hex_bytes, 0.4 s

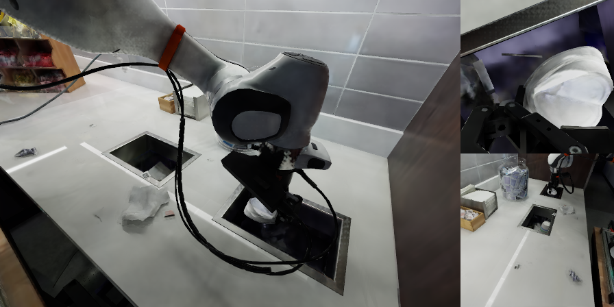R 98 393 290, -2 100 -1, -60 -1 80, 84. Camera 399, 2 60 80, 100 -3 0

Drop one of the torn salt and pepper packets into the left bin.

88785D6257FC8048AB000
